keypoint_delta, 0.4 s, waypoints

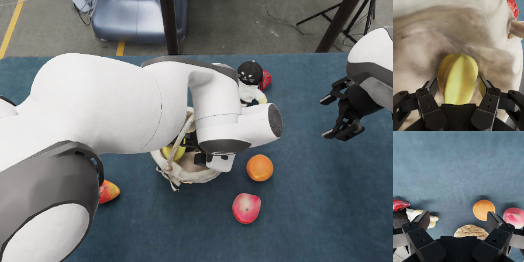R 310 654 325, -34 94 4, -13 0 -99, 85. L -61 777 302, -65 75 13, -75 -66 0, 63. Camera 857, -1 91 41, 100 1 0

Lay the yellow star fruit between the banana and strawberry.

R500500500 L498499502535532499476478496
